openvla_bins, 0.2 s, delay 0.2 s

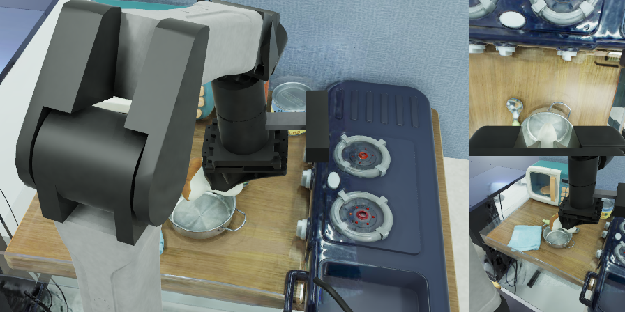R -22 35 764, 10 64 76, -8 76 -64, 13. Camera 658, 0 -69 -73

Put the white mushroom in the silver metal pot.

127 129 126 128 127 127 23
